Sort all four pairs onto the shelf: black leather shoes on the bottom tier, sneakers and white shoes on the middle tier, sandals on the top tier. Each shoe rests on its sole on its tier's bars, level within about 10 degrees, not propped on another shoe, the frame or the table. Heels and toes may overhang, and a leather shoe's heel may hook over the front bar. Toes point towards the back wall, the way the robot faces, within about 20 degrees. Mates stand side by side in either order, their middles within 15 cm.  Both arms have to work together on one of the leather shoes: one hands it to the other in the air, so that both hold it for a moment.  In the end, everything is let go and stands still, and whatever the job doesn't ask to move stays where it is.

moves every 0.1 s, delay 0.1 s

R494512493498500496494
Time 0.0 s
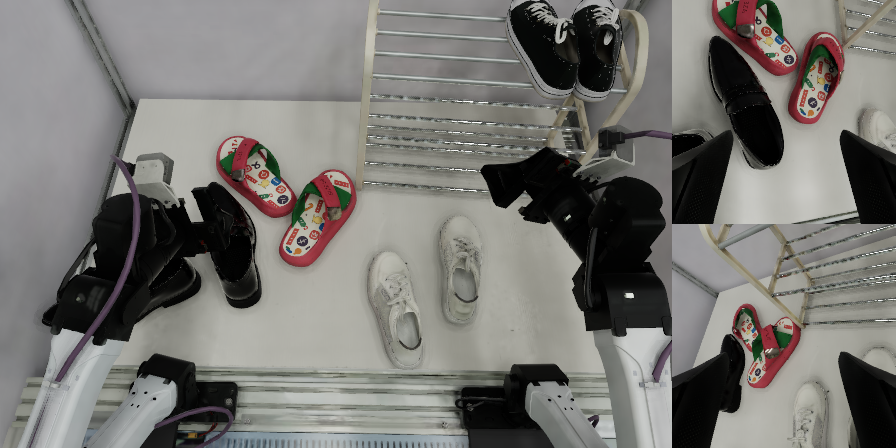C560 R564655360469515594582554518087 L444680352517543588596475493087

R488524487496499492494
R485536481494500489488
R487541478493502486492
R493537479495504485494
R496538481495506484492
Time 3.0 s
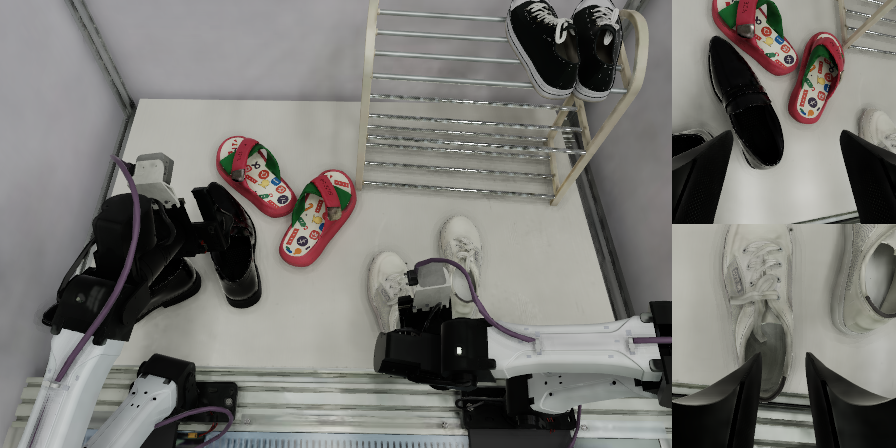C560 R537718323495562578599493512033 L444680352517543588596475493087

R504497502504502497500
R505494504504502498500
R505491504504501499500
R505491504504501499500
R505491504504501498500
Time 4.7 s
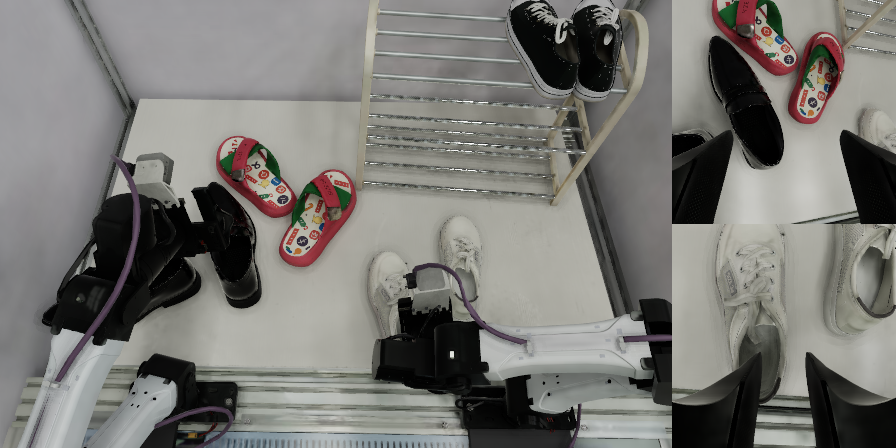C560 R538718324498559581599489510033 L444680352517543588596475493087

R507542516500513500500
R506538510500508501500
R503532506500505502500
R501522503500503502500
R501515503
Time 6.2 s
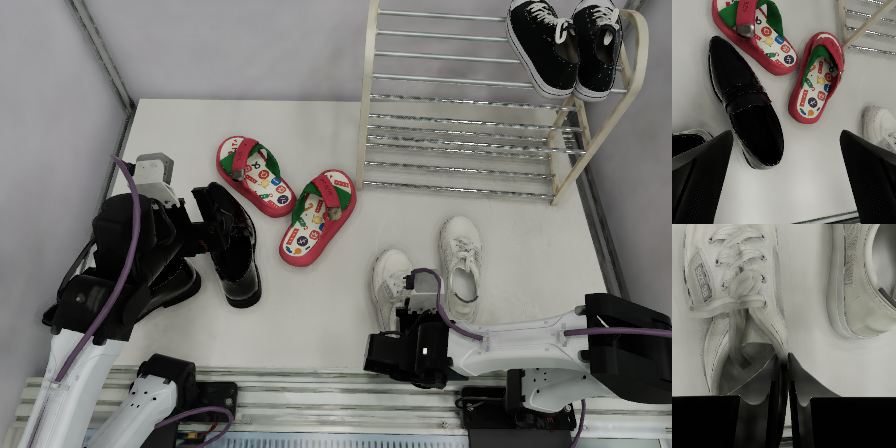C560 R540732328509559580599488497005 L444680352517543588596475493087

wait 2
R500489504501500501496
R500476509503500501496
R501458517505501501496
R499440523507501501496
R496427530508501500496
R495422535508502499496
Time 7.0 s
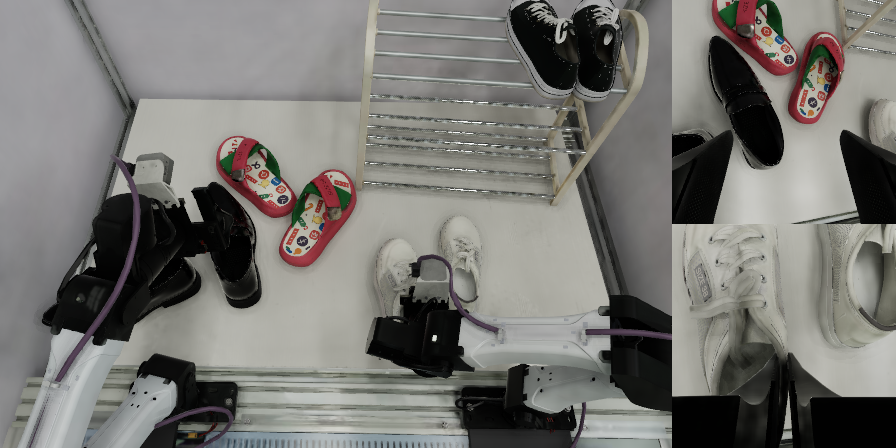C560 R540724333510558581599492494005 L444680352517543588596475493087

R499424537507503496496
R501425537507504495496
R501426537506504494496
R500429536505504494496
R501432534505504493496
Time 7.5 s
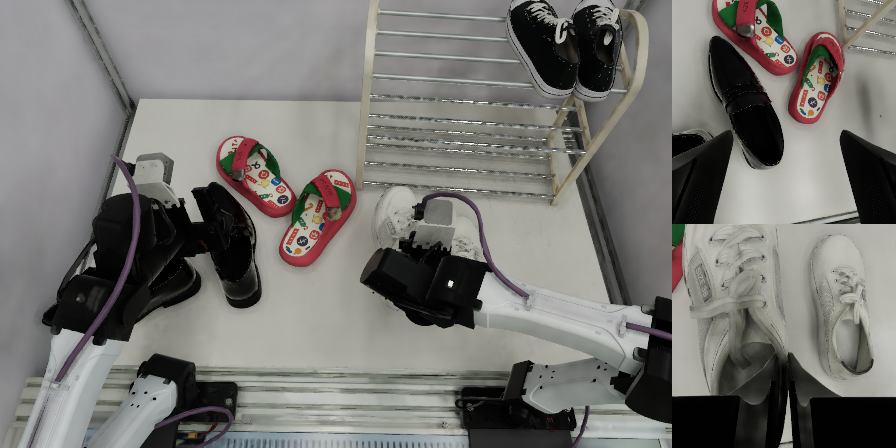C560 R537700347514555583599496486005 L444680352517543588596475493087

R502435532505504494496
R503444525504503495496
R504452520504503495496
R505466511503502496496
R505476505503501496496
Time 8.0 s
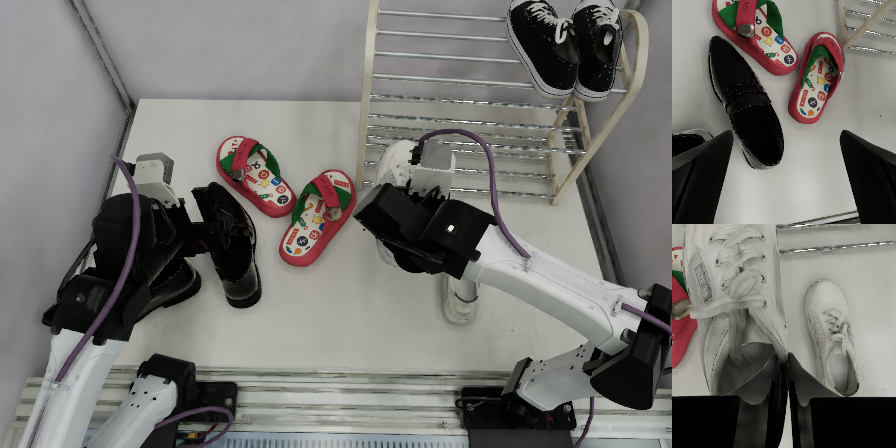C560 R535682358520553583598494481005 L444680352517543588596475493087

R505482501503500497496
R505483501504500498496
R503482502504501499496
R503482502505501500496
R502482502505501500496
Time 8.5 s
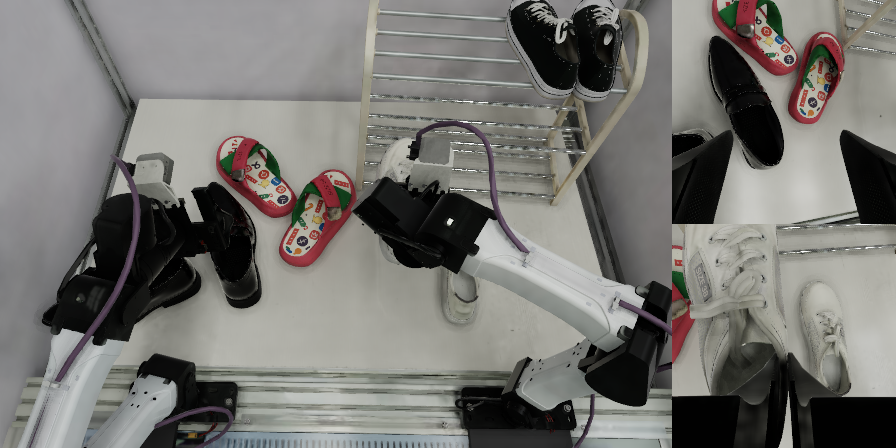C560 R536681358521553582598490481005 L444680352517543588596475493087

R502487502504501500496
R501492501
R501496500
hold
hold
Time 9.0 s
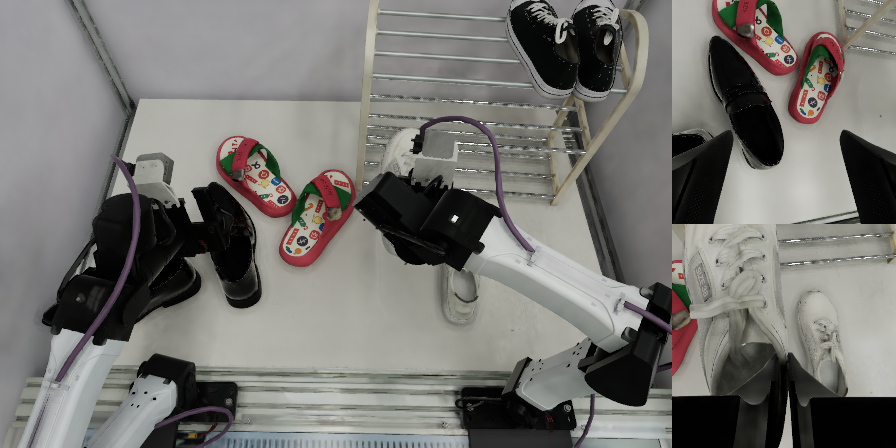C560 R537677359522550584597491480005 L444680352517543588596475493087

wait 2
R493497513500496500496
R486494526501491500496
R480492534501489501496
R480494543500490502496
R481498547499491502496
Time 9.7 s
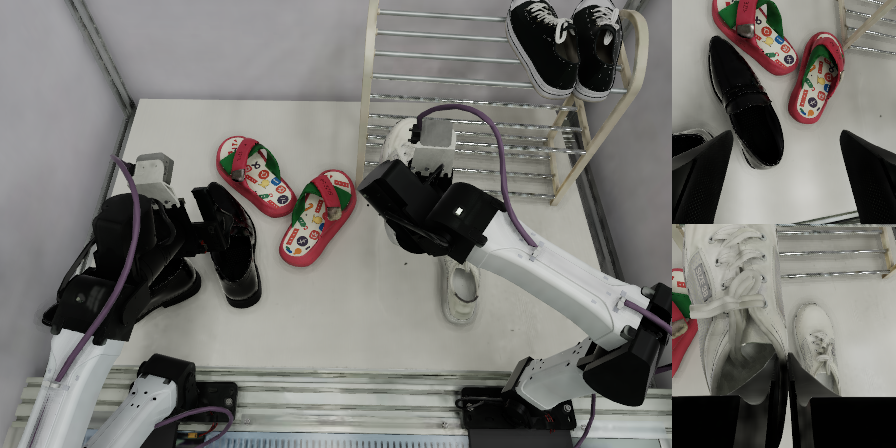C560 R537675365521548585598487483005 L444680352517543588596475493087

R483502550498492502496
R487505552497493503496
R487504552497493504496
R487503549497493505496
R490506548496493504496
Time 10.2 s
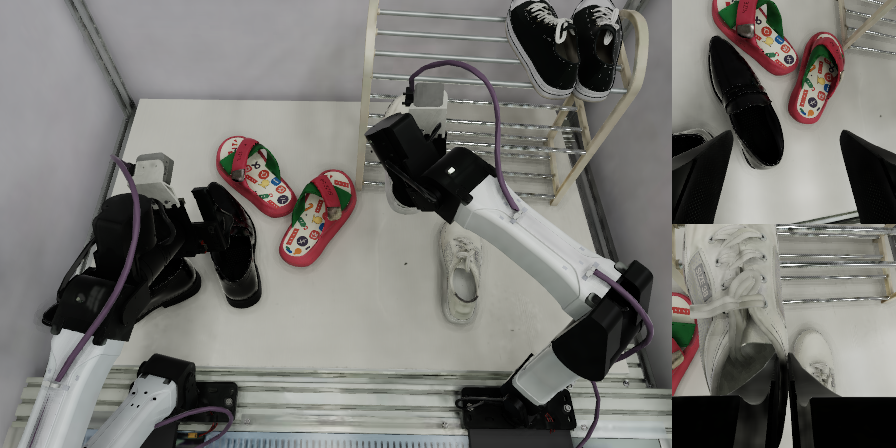C560 R538675382523549584597483484005 L444680352517543588596475493087

R493508548495494503496
R493510543494494503496
R492509540496495504496
R490509533496495504496
R489507528497495505496
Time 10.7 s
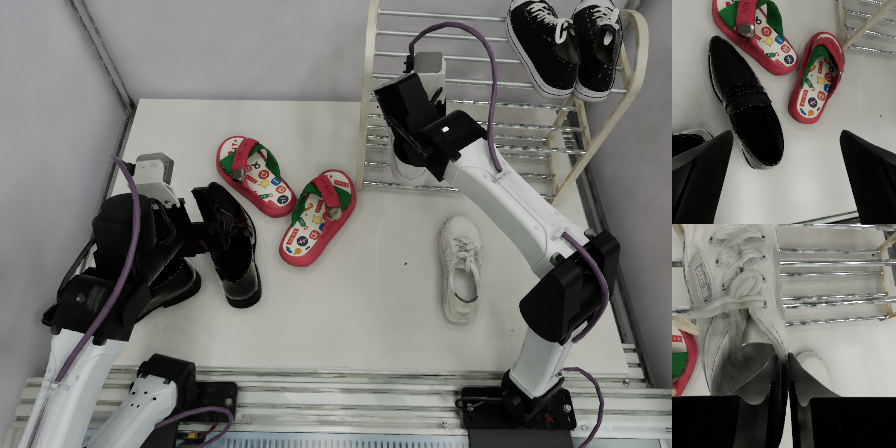C560 R541677398525553581596479483005 L444680352517543588596475493087

R490507525498496505496
R491507519498496505496
R491510515497496505496
R490511512497495506496
R490512512497495506496
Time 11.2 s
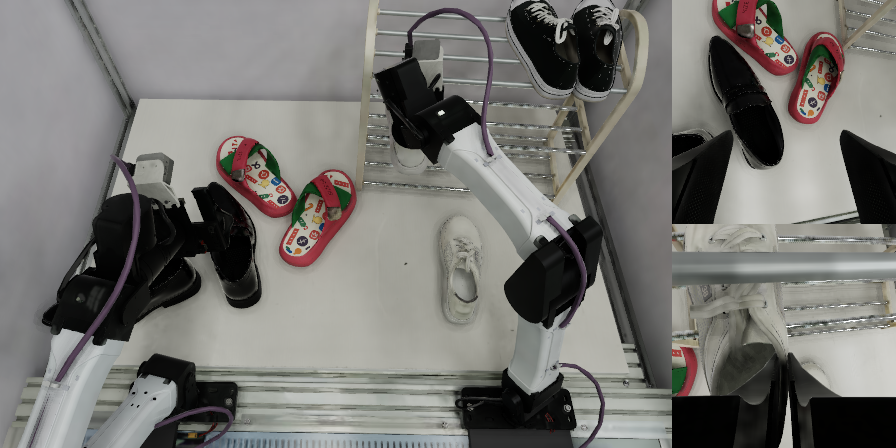C560 R541678405526554580596479483005 L444680352517543588596475493087

R490514512497496506496
R490514512497496506496
R489514513497496506496
R489511511498496506496
R489508509499496507496
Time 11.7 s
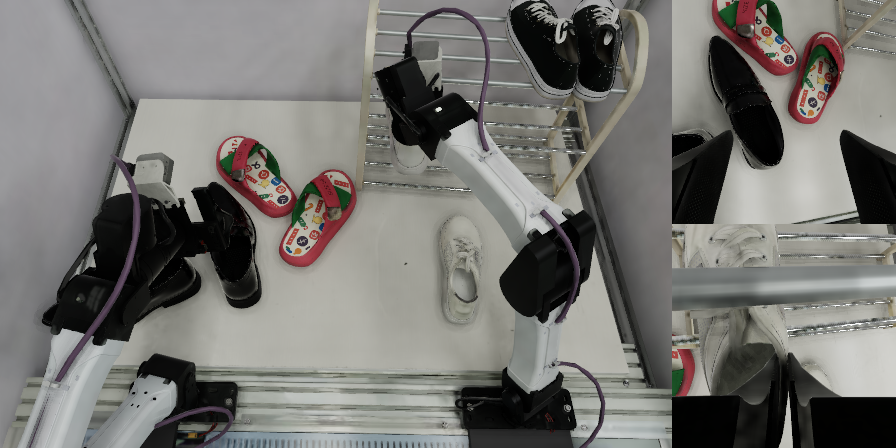C560 R541681407527556578596478483005 L444680352517543588596475493087

R489505507499496507496
R489504506499496507496
R489504507499496506496
R490505507500496506496
R490506506500496506496
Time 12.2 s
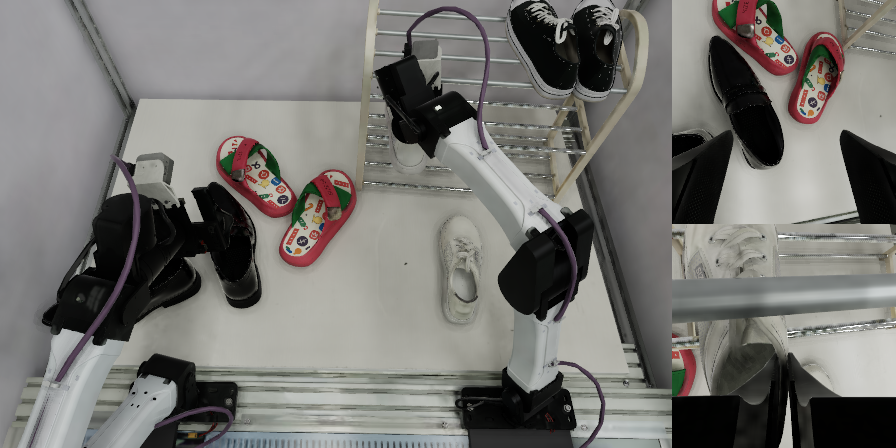C560 R541682407526557578596479484005 L444680352517543588596475493087

R492505505500497505496
R493504504500498504496
R495504502
R498503501
R499502501
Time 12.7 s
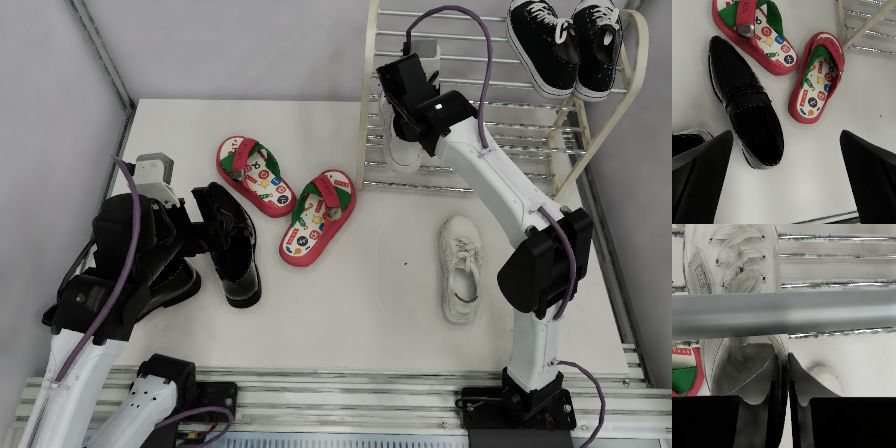C560 R539683408521559578598483487005 L444680352517543588596475493087

hold
hold
hold
hold
R501501499
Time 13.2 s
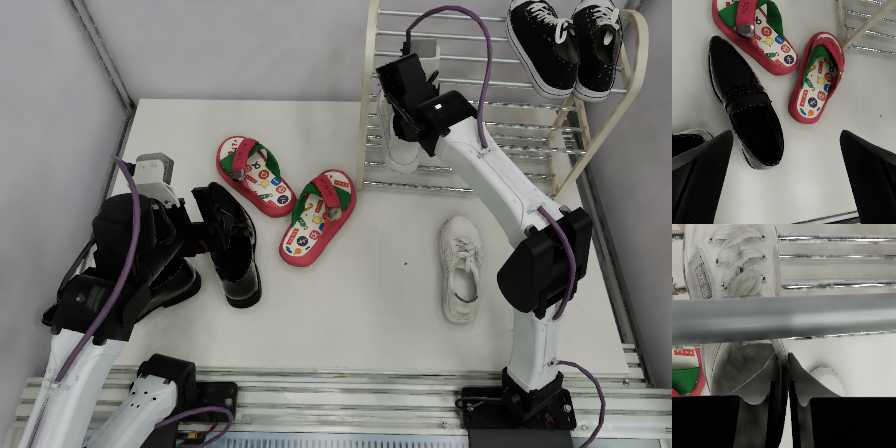C560 R538683409520558579598484487005 L444680352517543588596475493087

R501501499
hold
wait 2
R501501499500500499518
R501501499500500499518
R501500499500500499515
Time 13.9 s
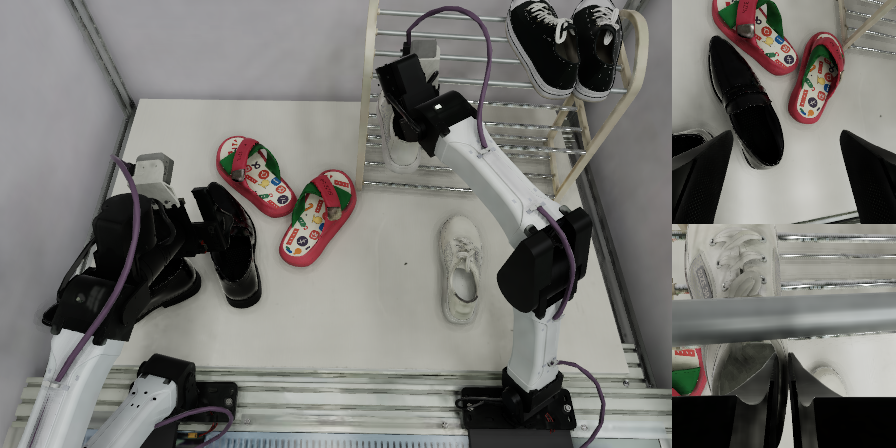C560 R538683409520558579598485486013 L444680352517543588596475493087

R503503496
R503504495497500498500
R502504495497499498500
R502502496
R497488490498499498500
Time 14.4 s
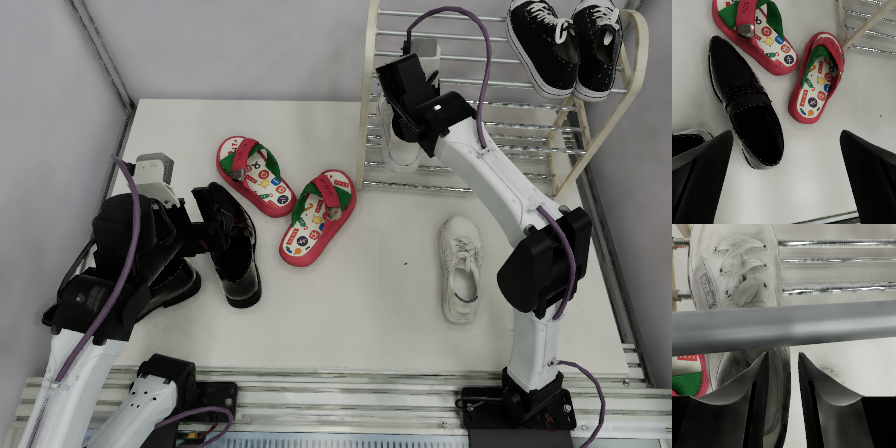C560 R538683410520557580598485486022 L444680352517543588596475493087

R491475484498498498500
R486462467
R482457454
R487478443497499500500
R497488440497499501500
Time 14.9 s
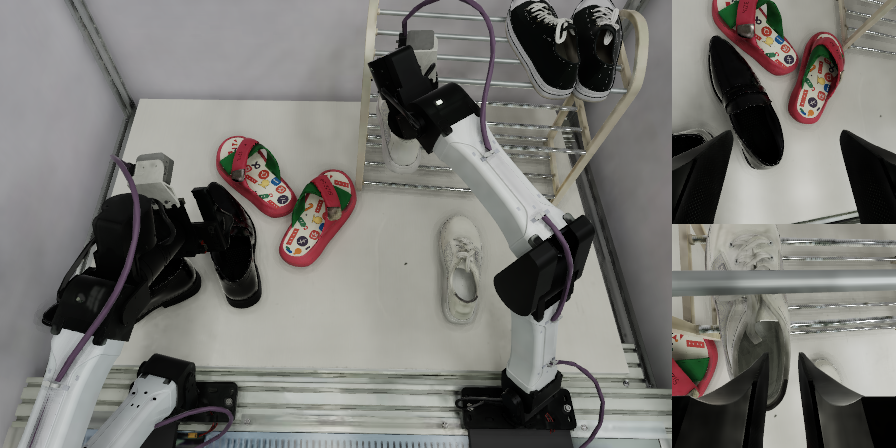C560 R534674402520557579598484488022 L444680352517543588596475493087

R507490451
R513501460501500504500
R513512468502499506500
R507516479501499505500
R503514483503497508500
